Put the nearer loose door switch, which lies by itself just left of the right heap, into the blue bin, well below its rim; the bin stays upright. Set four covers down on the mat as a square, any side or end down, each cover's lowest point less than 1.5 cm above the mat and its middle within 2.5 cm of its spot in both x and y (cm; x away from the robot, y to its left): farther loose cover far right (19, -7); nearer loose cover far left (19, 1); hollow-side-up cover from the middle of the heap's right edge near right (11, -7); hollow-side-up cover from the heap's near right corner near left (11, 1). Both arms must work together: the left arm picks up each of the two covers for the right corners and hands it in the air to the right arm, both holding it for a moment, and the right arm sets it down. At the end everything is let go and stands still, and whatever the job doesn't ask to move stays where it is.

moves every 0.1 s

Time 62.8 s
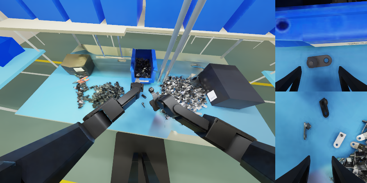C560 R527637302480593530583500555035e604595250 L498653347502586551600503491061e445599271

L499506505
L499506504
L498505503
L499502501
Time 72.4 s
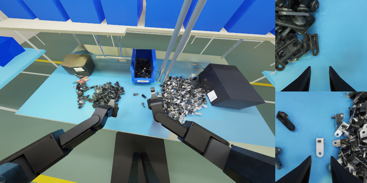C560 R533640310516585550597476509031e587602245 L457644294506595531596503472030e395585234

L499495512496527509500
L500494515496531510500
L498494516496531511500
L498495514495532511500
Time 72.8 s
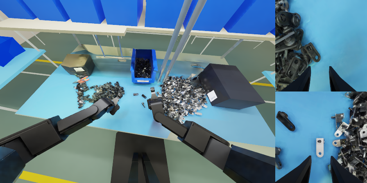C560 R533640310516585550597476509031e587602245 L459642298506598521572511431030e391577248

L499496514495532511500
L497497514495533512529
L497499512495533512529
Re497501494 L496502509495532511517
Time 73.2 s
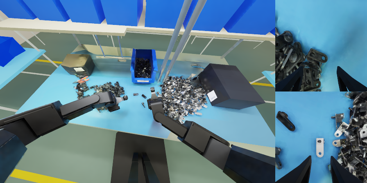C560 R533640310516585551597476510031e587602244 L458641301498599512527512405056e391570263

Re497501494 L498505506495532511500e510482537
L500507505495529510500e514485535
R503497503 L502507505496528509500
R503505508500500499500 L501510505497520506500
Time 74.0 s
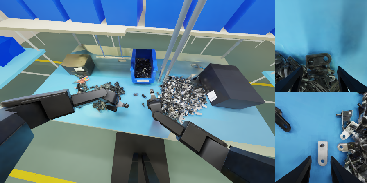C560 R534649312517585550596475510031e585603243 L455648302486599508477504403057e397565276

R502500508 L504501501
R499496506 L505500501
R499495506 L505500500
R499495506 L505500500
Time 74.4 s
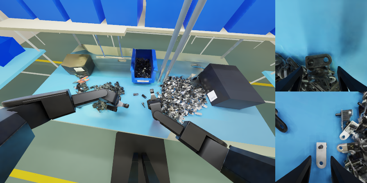C560 R534650312517585549596475510031e585603244 L456649302486599508476504403057e398565277

R499495506 L503499501
R499496505 L501499501
R499498502 L500498501
L501498501
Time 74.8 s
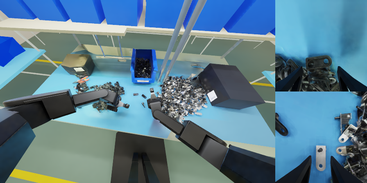C560 R534649314517585550596475510031e585603244 L456649302486599508476504403057e398565277

L501498501
hold
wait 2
R500503504500500499500 L500503501
R501505507 L499506501499501500500
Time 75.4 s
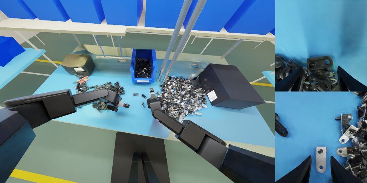C560 R534650315517585550596475510031e585603245 L457649302486599508476504403057e398565277

R502506508 L498507501
R503505506 L498505502
R502503502 L498505501
R501502500 L499507500
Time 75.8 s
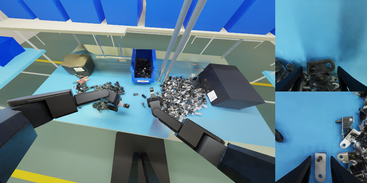C560 R535652317518585550596474510031e584603246 L456652303486599508475504403057e399566278

R500501500 L499508499
R500502499 L499508497
L499505497
L498503496
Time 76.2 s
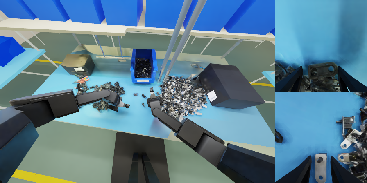C560 R535652317518585550596474509031e584603246 L457653304486599508475504403057e400567278

R500500499500500499469 L498503496499499500460
R500500499500500499469 L498502496499499500460
R500499499500500500484 L498502496499500500460
R500500499500499500485 L499502496499500500460
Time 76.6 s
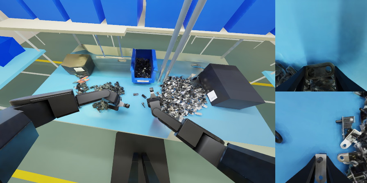C560 R535652317518585550596474509016e584603246 L456653304486599508475504403046e400567278

R500499499500499499485 L498502496499499500460
R500499499500500499485 L498502496
L498502496
L499502496
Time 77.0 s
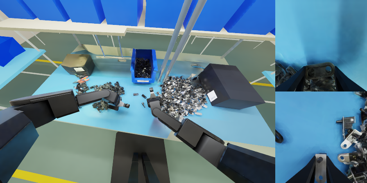C560 R535652317518585550596474510015e583603246 L456653304486599508475504403046e400567278

L499502496
L498502496
L498502496
L498502496
L499501496
L499502496
R498493496 L502499495
R496486493 L505495494
R489476497500499503490 L516489494498499496490
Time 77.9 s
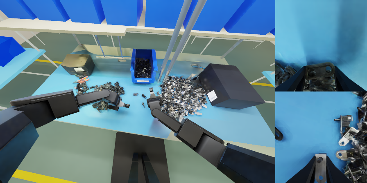C560 R534650315520585548596473509015e583603247 L457653303486599506477503403046e401567278

R486468502501498505490 L525482496498498492490
R480461519502497507490 L542478504500494488490
R474457535502497509490 L555477511501489485490
R468455548501497512490 L567482514501485484490
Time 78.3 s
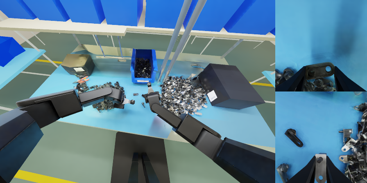C560 R526639322510588547597481514015e581601254 L471648305500600504492504400046e404570278

R466457552501497513490 L569487515501483484490
R473461555501498511490 L559496513500484486490
R478468555499499510490 L545503512500485489490
R486478557499500508490 L524510508499489494490
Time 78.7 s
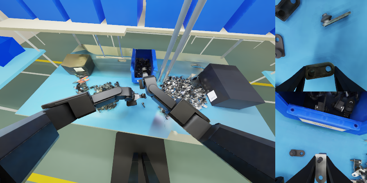C560 R513625342493588547598497519015e573596270 L493648309517598506514504401046e414578279

R493484559499500507490 L513512505499493496490
R501497558498501505490 L505509505500495498490
R507503559498502504490 L501505504
R508514546497501504490 L502500504
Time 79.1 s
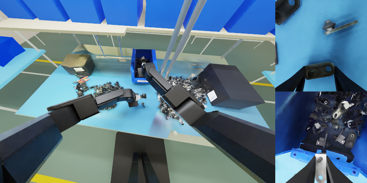C560 R510624364485587546598505522015e567588283 L495652309519598506520502402046e416581277

R508521535497502503490 L503497504
R507529518496502502490 L503496504501500499520
R505531509497501502490 L503496504501500499520
R503525505498501503490 L502496504501500499518
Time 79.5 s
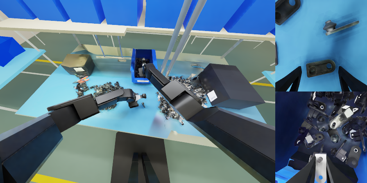C560 R511635371483588545597508522015e564585287 L495652310519598506520502402062e417581278

R504520503498501503490 L502496503
R502511502 L502496503
R501509500 L502496502
R499503500 L502496502
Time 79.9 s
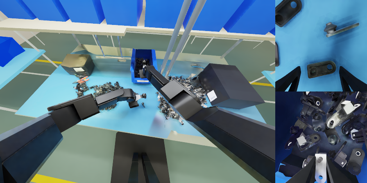C560 R511642372482587545597509522015e562588287 L494655310520598507520502402063e416584278

R500503499 L501497502
R500502499498501502522 L501497501
R500502498498501501522 L500498501
R500502499499501501518 L500498500
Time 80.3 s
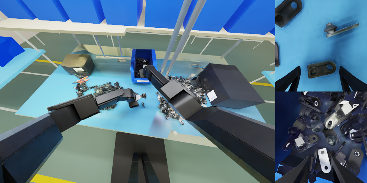C560 R512642373482588545597509521034e562588287 L494655310520598507520502402063e416584278

R498501498
R498501498
R498500499
hold
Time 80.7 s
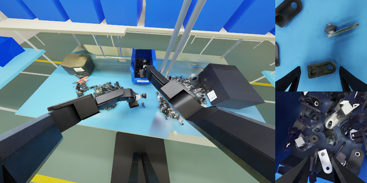C560 R512642373482588545597510521035e562588287 L494655310520598507520503402063e415584278

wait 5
R499489497 L499490500
R499480495 L497481500
R500465489 L489468498502500495500
R504458484 L478461498503500492500
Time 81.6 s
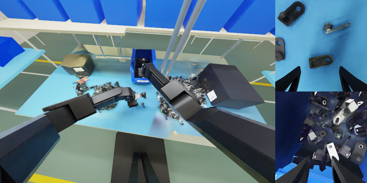C560 R509634368480589541597513520035e563589285 L492648310523597508521503402063e410582276

R509460474504499500500 L464464494503500490500
R512464466504499499500 L461468490503501488500
R520474457505499499500 L466477487501501490500
R527480454505499500500 L473487486500500493500
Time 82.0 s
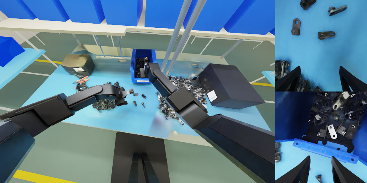C560 R513624354480589541597513520035e572594277 L477637309536592512522505402063e394573268

R539488459504499499500 L489494489499500496500
R544489466504499499500 L498498492
R539489476503500499500 L503499494
R532490483e534494484 L503499494
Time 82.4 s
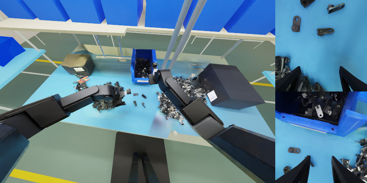C560 R527619342480589542597512521035e586594266 L476633308538592513521504402063e392568266

R517492492e521493494 L503499494
R511494497503500498500 L503499495
R503497497 L502500496
R502497497 L501500497
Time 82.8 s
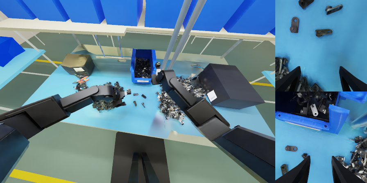C560 R530622341480588543597512520035e589596265 L476636307539592512521503402063e391571266

R503497498 L500499498
R503497498
R502498498
R503499498
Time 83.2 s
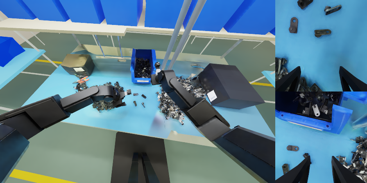C560 R529621340480588544597512521035e589596264 L476636306539591511521503402063e391571266

R504499499
R503499500
R502499501
hold
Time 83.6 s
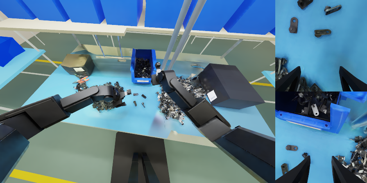C560 R529621340480588544597512521035e590596264 L476636306539591511521503402063e391571266

hold
hold
hold
hold
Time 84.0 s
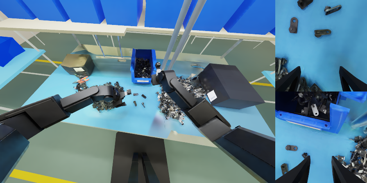C560 R530621340480588544597511521035e590596264 L476636306539591511521503402063e391571266

hold
hold
hold
hold
